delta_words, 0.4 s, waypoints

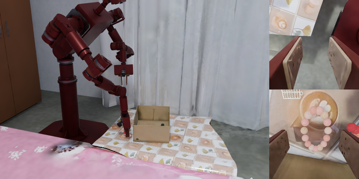R -50 877 1601, 8 100 1, -16 1 99, 57. L -78 694 2038, 4 97 -26, -100 4 1, 27. Camera 905, 0 34 94, 100 0 0

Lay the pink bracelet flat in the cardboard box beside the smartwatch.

R down 5 near 1 tipaway 0 close 1 L right 0 close 1
